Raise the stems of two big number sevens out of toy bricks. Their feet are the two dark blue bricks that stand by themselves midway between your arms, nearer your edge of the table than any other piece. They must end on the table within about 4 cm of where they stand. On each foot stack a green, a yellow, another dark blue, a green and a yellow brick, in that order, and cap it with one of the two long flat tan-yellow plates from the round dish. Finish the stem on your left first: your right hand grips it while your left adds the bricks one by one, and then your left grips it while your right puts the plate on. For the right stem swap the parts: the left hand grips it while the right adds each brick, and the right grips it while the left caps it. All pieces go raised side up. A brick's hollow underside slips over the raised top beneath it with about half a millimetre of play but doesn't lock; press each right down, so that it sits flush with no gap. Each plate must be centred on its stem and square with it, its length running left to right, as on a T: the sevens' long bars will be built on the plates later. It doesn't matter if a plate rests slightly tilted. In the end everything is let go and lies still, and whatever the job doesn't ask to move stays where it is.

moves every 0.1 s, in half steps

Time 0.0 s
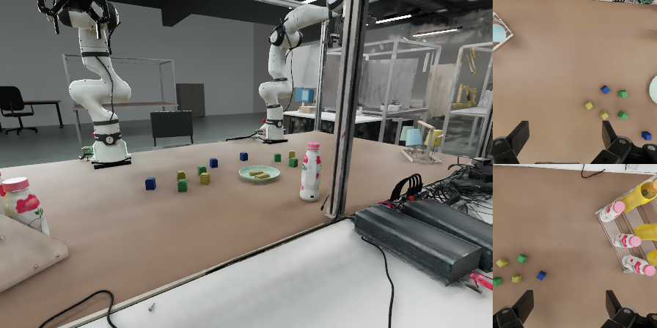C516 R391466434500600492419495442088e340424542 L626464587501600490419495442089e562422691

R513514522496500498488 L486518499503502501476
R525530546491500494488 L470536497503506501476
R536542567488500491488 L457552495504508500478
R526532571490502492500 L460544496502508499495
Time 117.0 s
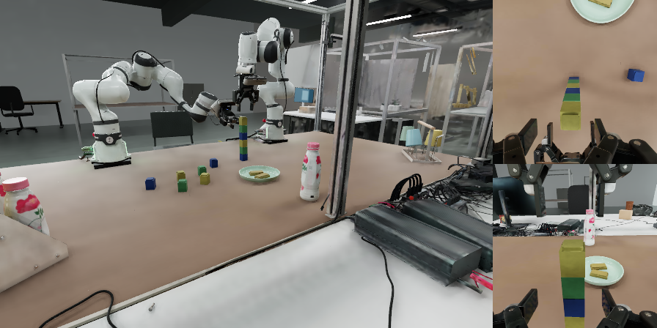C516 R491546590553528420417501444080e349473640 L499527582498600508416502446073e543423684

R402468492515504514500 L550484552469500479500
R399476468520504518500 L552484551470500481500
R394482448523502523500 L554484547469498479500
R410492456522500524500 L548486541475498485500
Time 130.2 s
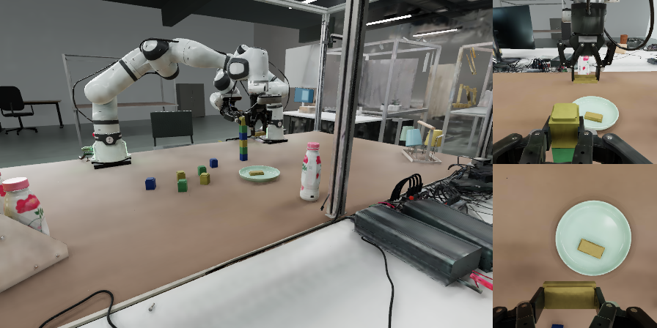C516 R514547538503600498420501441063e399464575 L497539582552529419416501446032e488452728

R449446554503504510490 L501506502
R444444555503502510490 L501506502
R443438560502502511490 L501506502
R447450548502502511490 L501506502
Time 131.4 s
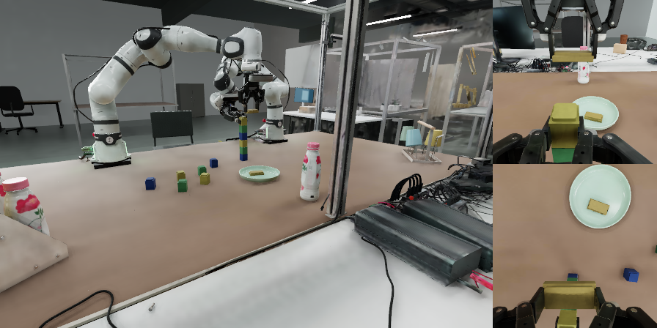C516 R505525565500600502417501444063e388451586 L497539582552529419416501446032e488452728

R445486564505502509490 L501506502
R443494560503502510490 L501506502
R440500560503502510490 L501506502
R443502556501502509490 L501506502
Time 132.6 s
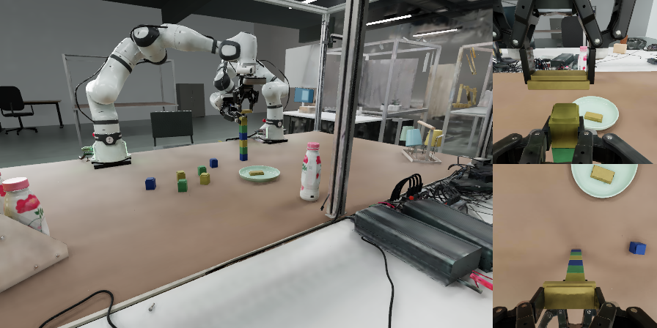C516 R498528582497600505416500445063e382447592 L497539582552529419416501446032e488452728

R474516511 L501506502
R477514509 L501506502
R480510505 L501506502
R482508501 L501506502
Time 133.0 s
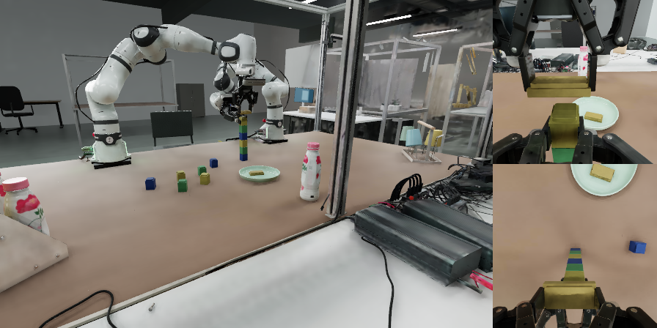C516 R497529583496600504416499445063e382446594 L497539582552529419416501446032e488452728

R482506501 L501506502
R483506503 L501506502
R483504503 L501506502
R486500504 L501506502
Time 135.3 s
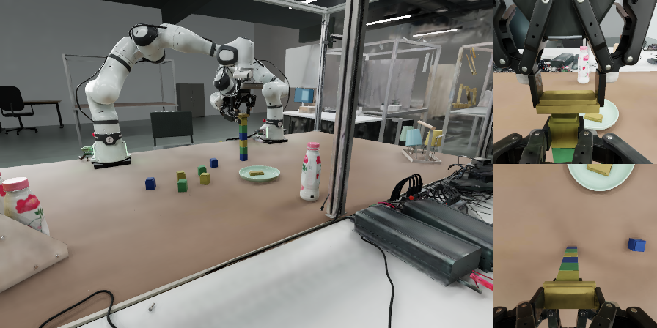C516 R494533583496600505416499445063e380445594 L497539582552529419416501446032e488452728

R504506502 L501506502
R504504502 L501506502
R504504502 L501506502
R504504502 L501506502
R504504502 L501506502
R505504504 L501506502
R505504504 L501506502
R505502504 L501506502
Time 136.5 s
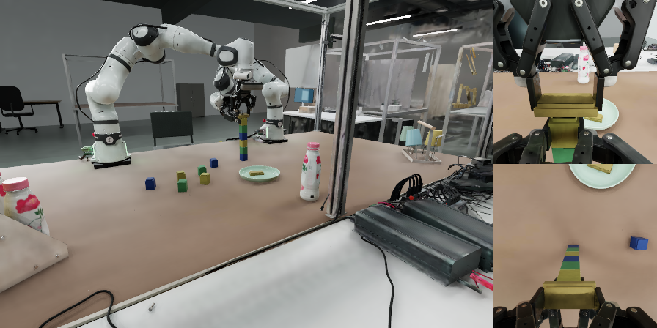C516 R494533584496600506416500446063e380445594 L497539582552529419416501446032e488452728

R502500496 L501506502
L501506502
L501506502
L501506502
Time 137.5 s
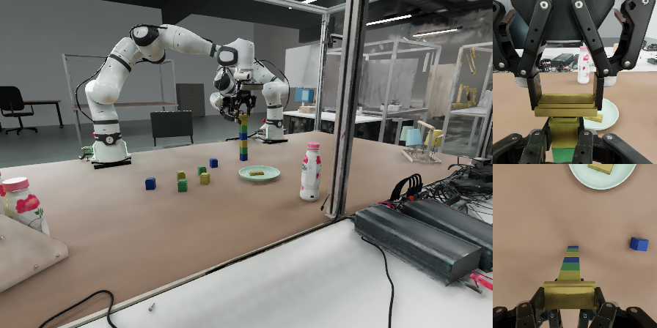C516 R495534584496600506416500446063e380445594 L497539582552529419416501446032e488452728

R489504516 L501506502
R488502514 L501506502
R487502510 L501506502
R486504508 L501506502
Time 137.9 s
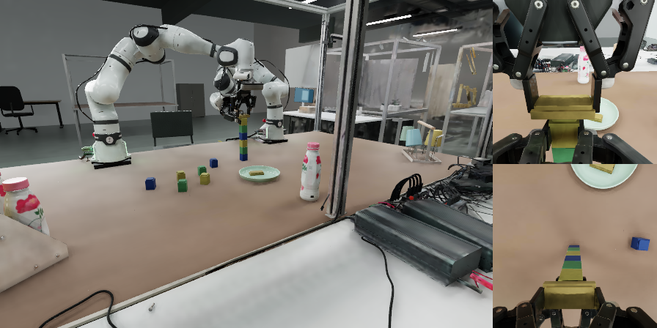C516 R495534585496600505416500445063e380446595 L497539582552529419416501446032e488452728

R489506504 L501506502
R494508501 L501506502
R492508502 L501506502
R492508502 L501506502
R492506502 L501506502
R492506502 L501506502
R494506501 L501506502
R494506501 L501506502
R494506501 L501506502
R494506501 L501506502
R494506501 L501506502
R494506501 L501506502
R494506501 L501506502
R494506501 L501506502
R494506501 L501506502
R494506501493502497490 L501506502
R497504502487502494490 L501506502
R497504502482502490490 L501506502
R496502500479502489490 L501506502
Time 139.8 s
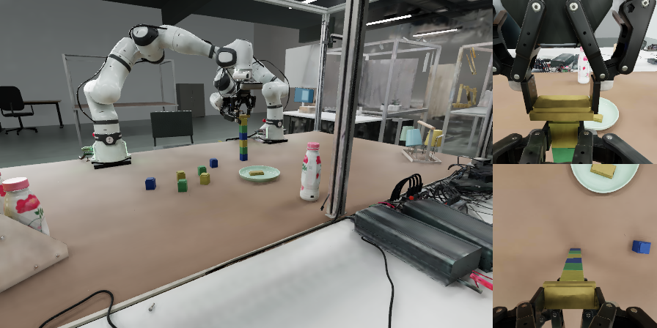C516 R495534585500600501416500445063e378445597 L497539582552528419416501446032e488452728

R495502499480502491490 L500506500
R493500497484502493490 L500506500
R493498497491502496490 L500506500
R492498495495502499490 L500506500
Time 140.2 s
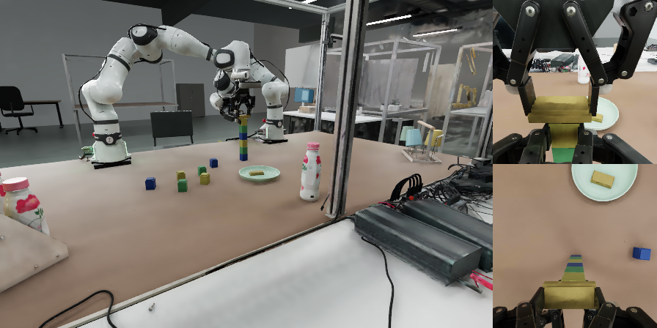C516 R496534585504600495416500445063e376444600 L497539582552528419416501446032e488452728

R492498495 L500506500
R492498495 L500506500
R492498495 L500506500
R492498495 L500506500
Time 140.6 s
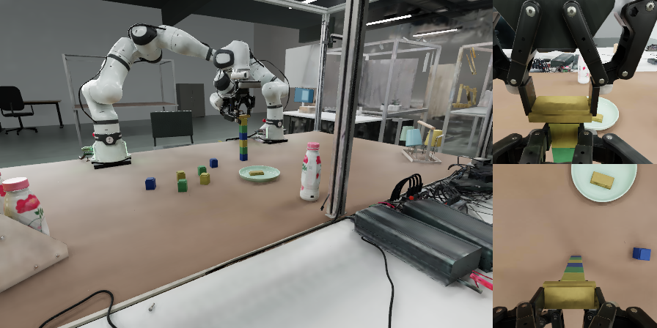C516 R496534585505600494416500446063e375444600 L497539582552528419416501446032e488452728

R493498497 L500506500
R493498497 L500506500
R496498498 L500506500
L500506500
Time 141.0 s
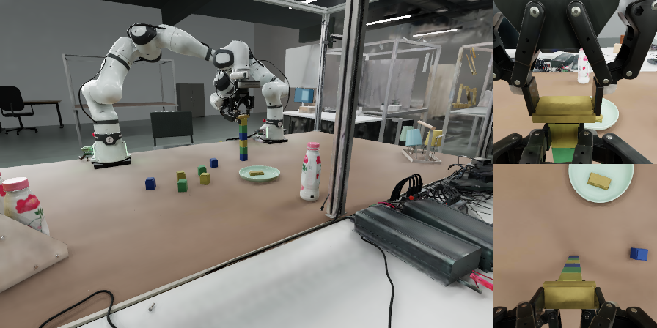C516 R495534584504600493416499446063e375443599 L497539582552528419416501446032e488452728

L500506500
L500506500
L501506502
L500506500
L501506502
L500506500
L500506500
L500506500
R501496502500500500526 L500506500
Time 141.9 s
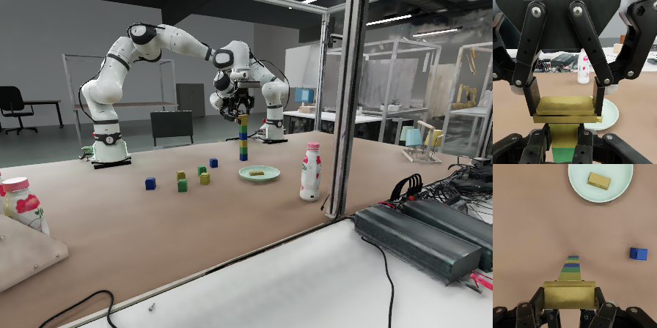C516 R494534584504600493416499446063e375443599 L497539582552528419416501446032e487452728

R501496502500500500525 L500506500
R501496502500500500525 L500506500
R501494502500500500520 L500506500
R503494501500500500507 L500506500
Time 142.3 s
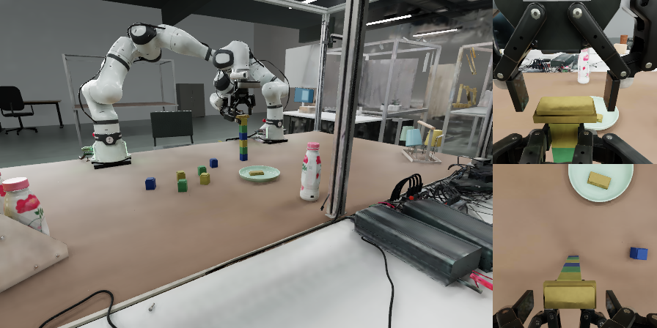C516 R494534584504600493416499446088e375443599 L497539582552528419416501446032e487452728

R503492501 L500506500
R512472486 L500506500503498501540
R522454470 L500506500503498501540
R524438451 L500506500503498501540
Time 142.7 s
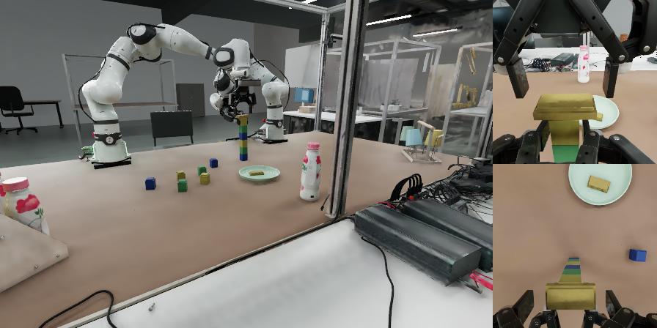C516 R496531582504600493415500447088e375443598 L497540582552529419416502446050e487452728

R525430436 L502500499501498502540
R519438439 L503490493499498503533
R492466440504498502500 L503486493499498503519
R466494439506496506500 L501486495499498503506
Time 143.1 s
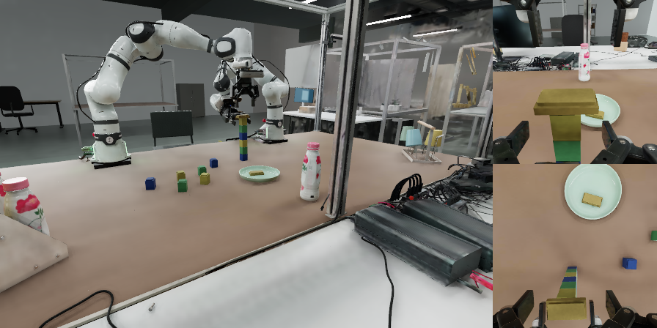C516 R498523572504600494414500449088e377442593 L498541582552529420416502446089e487452727

R444514438507496508500 L498490497
R446520453506494506500 L496494498
R440526455508494505476 L487496510
R437532454509494504476 L482496520
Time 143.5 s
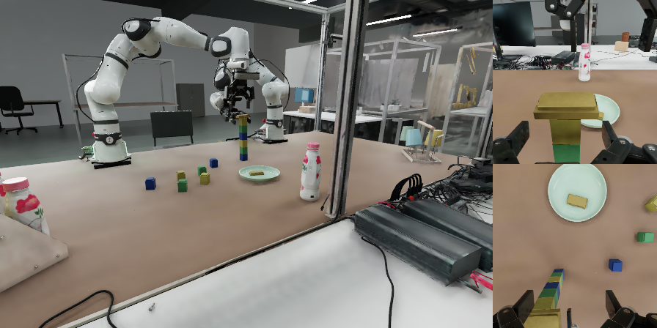C516 R491525563500600497413498450080e375439590 L497540582552530420416500446089e488451727

R431538448509496504477e465472493 L476496531
R443532460507494500492e470478497 L481496530
R446538460509496499500 L482496536
R449544466511496498500 L486498539
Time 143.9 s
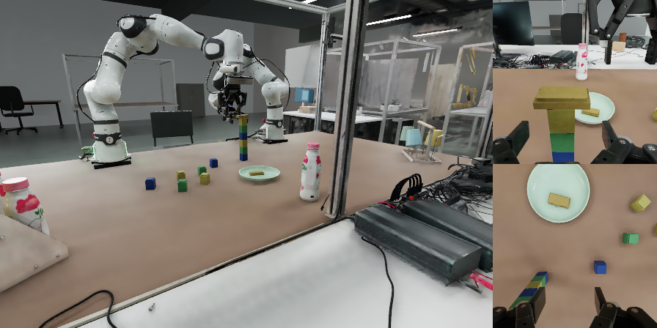C516 R482529555496600499413496451064e372436588 L493539585551530419416499446089e490450729

R444552461511496498500 L485500542
R455544469511496498500 L491502538501498495500
R455548469512496497500 L485510544503498493488
R455550469512496497500 L476516549503498493488
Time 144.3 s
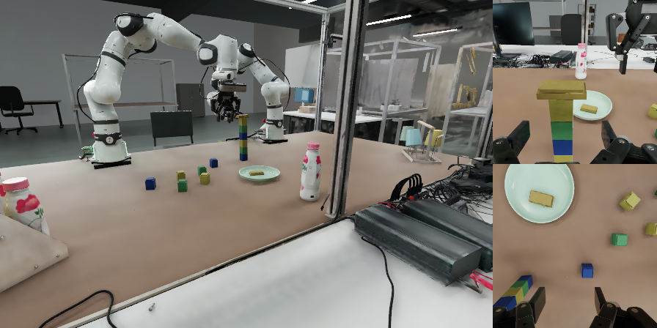C516 R474536548493600501413495451064e370434586 L490540590551530419416499446082e491449732

R453558461514498496500 L469520556503498493489
R463548469513498494500 L471514545501498495500
R462550464513500494500 L462520518
R459550464513500494500e502500496 L455528495501500495500
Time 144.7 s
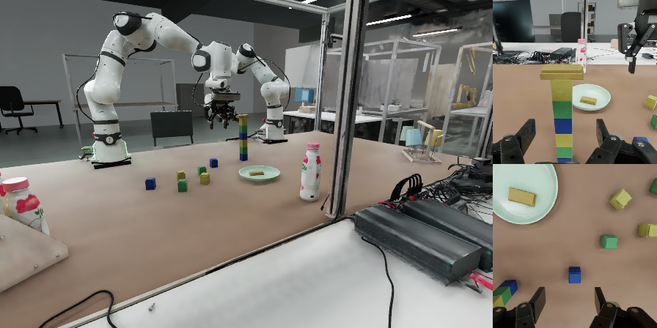C516 R466543542492600505412495452064e370434584 L485543595551531420416499446077e492449733

R456556459514500496500e507504496 L448538475502502496500
R465548465511498496500 L458532469
R465552458510498497500 L458534458500500493500
R465556453510500497500 L455538452499502494500
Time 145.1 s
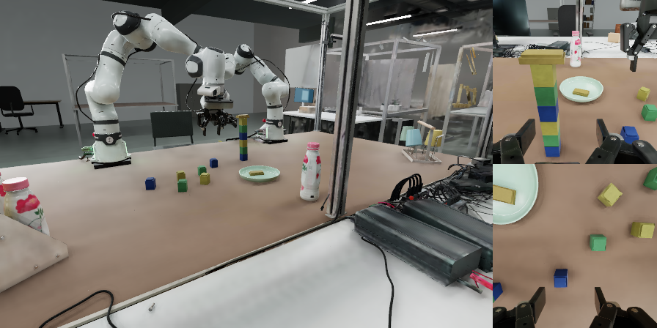C516 R459550536490599510412496453064e371433582 L478548592550534420415499447077e489451728

R460564449510500497500 L448546445498504492500
R469558456507500496500 L457540451497504490500
R470564455505500497500 L455546448497504490500
R470570455506500499500 L451550446497506490500e439594483
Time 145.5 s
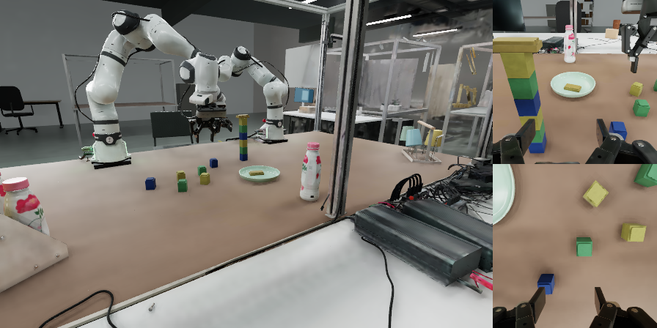C516 R452556530489598515411497454064e372434579 L472553587549536421415499447077e484455722

R467580450506500499500 L444556443497506490500e437598477
R474572453 L454548451494506490500
R480582459 L453552449494506490500
R488592468 L451558446497506490500
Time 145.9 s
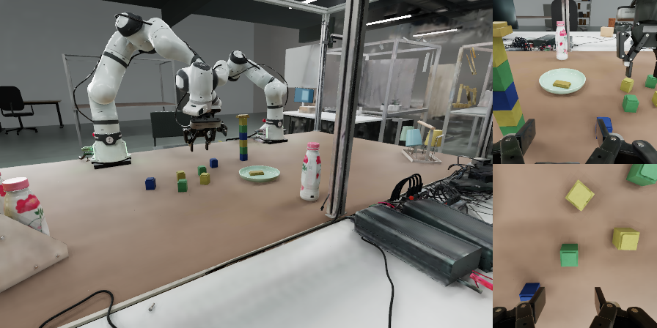C516 R447565525488598519411498454064e377437578 L465558581548536420414499448077e478462718

R491604473498498497500e565560519 L444564443498506492500
R494590475e559556520 L456556450499504491500
R496566474 L461566447500504493500
R504540476 L466576444500504493500
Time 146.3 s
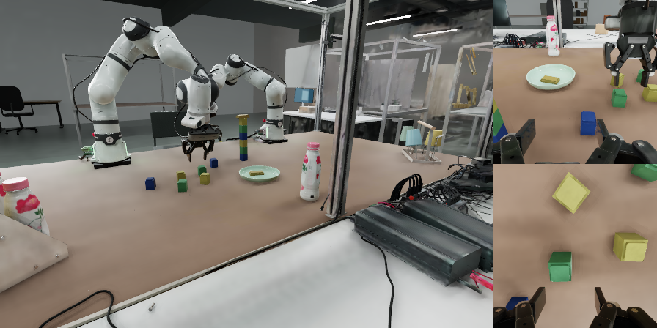C516 R444576524487597519411497455064e382442579 L458564574547536419414499449077e475469712

R509520480497498495500 L467582445500504493500
R513510483499498494500 L475572454498504492500
R516508483500498493500 L482570459498504492500
R514508485500498493500 L489568467498504492500
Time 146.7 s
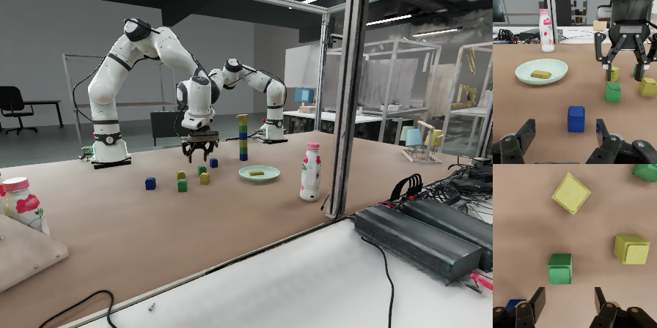C516 R445576524488597519411498454064e383443579 L455571568546536419413499450077e472476706

R510510482 L492564472498504492500
R505510485 L496562474499504494500
R501508490 L498556478499502494500
R501504495 L499552479
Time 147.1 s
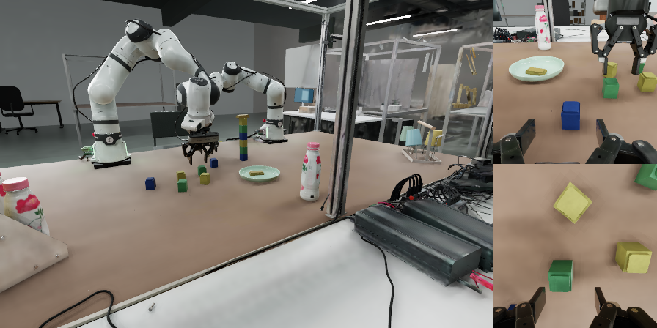C516 R446578522489598519411499454064e384444579 L454575565546536419413500451077e471481703

L500550481
L500548484
R499496503 L502548485
R498496504 L503546486
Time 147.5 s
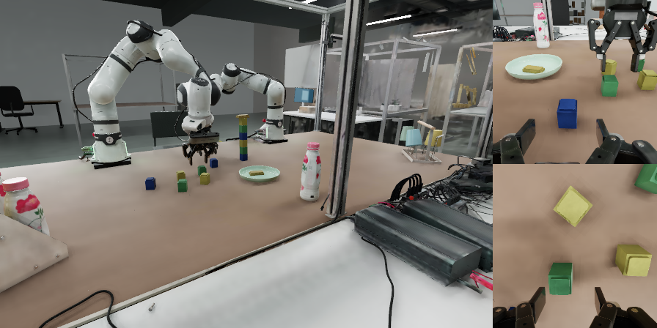C516 R446578521489598518411499454064e385445580 L454578564546536419413500451077e470483701

R499498505 L503542489e491552501
R497498507 L503538493e490548503
R497498507 L503534493499502494500
R497498507 L503530493499504494500
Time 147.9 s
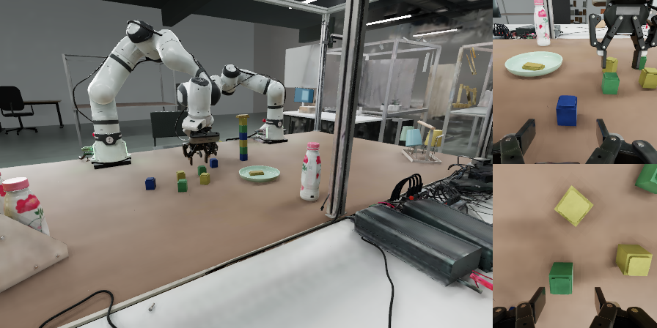C516 R446578522489598518412499453064e385445580 L454580563546536419413499450077e470485701

R496498505 L503526493499504494500
R495498503 L503524493499504494500
R495500503 L505520492499504494500
R495500503 L504516495499502494500
